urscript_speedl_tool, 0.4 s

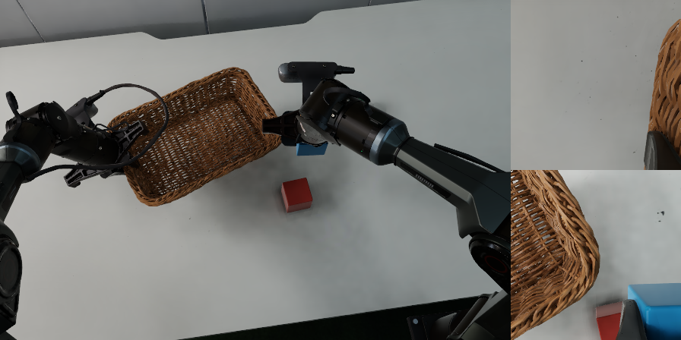R 95 734 369, 1 94 34, 100 -1 -1, 49. L -230 802 335, 31 94 15, 81 -34 47, 13. Camera 926, 0 93 37, 100 0 0

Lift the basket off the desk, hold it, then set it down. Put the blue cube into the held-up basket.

speedl(in_tool([0.000, 0.000, -0.003, 0.01, 0.00, 0.00]), a=5) # right
rq_move(239) # right
speedl(in_tool([-0.003, -0.002, 0.004, 0.01, -0.01, 0.00]), a=5) # left
rq_move(255) # left
